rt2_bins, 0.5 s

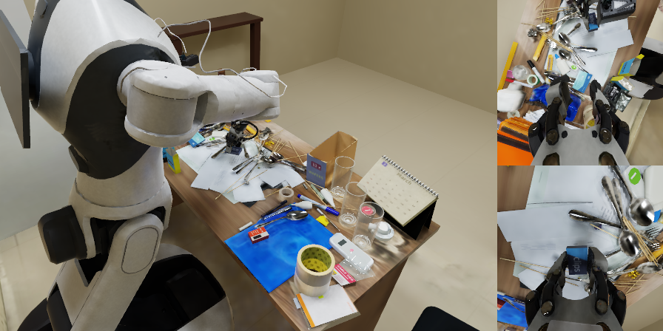R 379 132 69, -17 28 -95, 85 53 1, 36. L 341 353 211, 25 -62 -74, -93 -37 -1, 35. Camera -190 -734 784, 48 63 -61, 80 -60 0

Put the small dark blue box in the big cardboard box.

0 164 85 155 122 108 108 202 128 128 128 128 128 128 178
